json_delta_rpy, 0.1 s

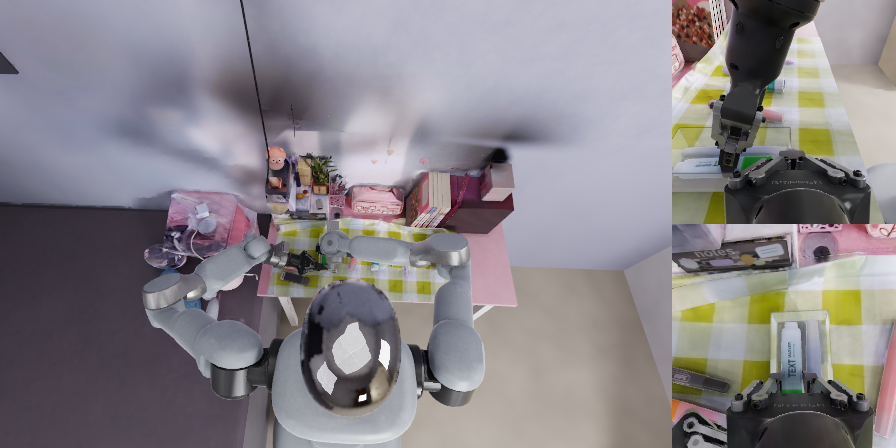R 490 78 28, 32 14 -94, 3 -99 -14, 24. L 414 70 41, 2 -82 -57, -100 -3 0, 1. Camera -94 15 1361, 47 2 -88, 4 -100 0

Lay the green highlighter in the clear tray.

{"right": {"grip": 0.36}, "left": {"grip": 0.00}}
